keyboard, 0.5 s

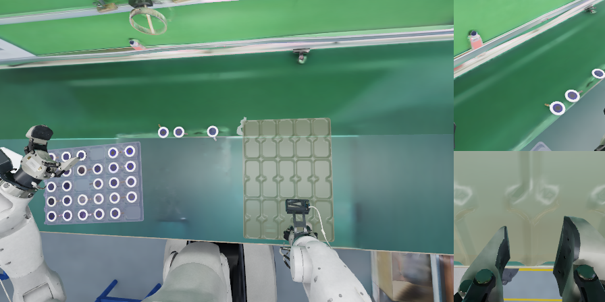R 119 810 -213, 0 100 8, 100 0 0, 36. L -516 534 69, 64 11 76, 77 0 -64, 126. Camera 835, -15 99 6, 99 15 0

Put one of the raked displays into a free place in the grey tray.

R> d6 r60 w29 z50
